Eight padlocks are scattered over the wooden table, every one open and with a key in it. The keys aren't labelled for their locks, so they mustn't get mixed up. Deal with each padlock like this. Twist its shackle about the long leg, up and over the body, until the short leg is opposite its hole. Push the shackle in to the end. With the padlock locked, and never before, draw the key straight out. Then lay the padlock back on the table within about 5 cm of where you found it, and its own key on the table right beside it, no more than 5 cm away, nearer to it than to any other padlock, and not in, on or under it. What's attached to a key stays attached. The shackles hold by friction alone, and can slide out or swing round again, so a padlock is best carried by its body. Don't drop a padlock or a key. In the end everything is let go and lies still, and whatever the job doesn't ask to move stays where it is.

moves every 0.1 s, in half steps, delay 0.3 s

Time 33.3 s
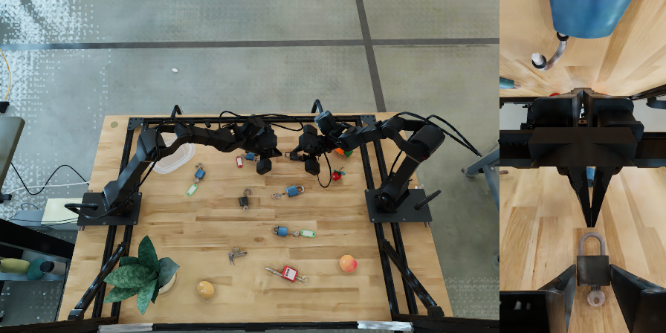C566 R540759375432573502504501600031 L528756378581559496504501600000

R504512499499500474490 L520502498
R502508500500500488514 L524504499
R502504500501500496510 L524506499
R508502498500500500507 L524504497500500502500
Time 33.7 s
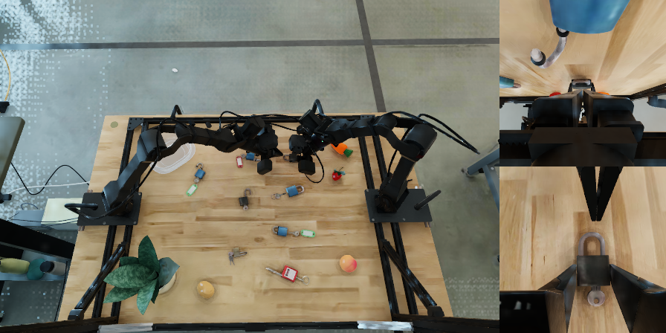C566 R540762375456590500504501600031 L530755378581558496504501600000

R513500501498502502500 L524502497501500506500
R525500501499502506500 L530502498500500510500
R533502499500500510500 L536502499501500514500
R531506500500498510500 L526508499500500510500
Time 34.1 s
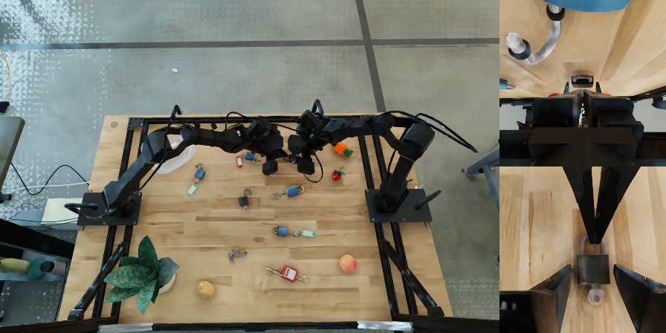C566 R541762375456590501504501600041 L534757377581559496504501600000

R522508499499500506500 L512512500
R512508500500500502489 L504512499
R506506499500500500489 L500510502
R502504500500500498492 L498508500
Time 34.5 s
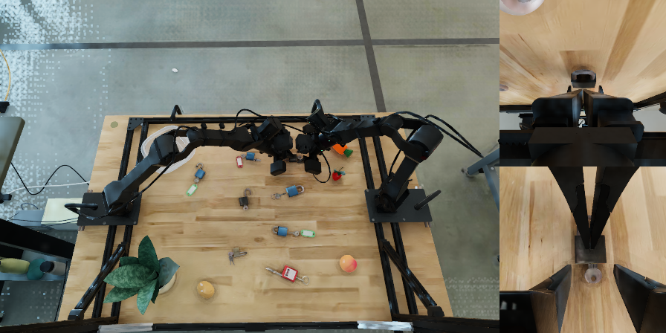C566 R546762375450586501504501600041 L540758377576565496504501600000

R502502498 L500504498
L498506498
R504504499 L498504500
L498506498
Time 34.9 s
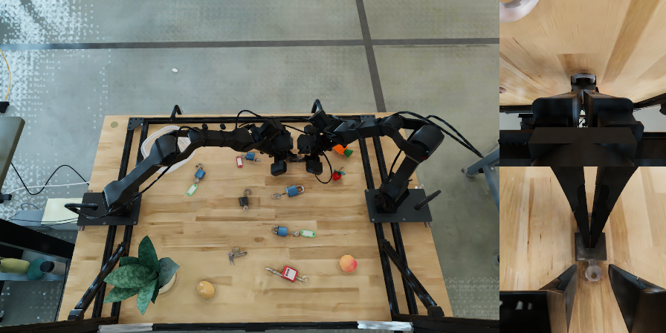C566 R546762375449586501504501600030 L540758377577564496504500600000

L498504498
L498506500
hold
hold
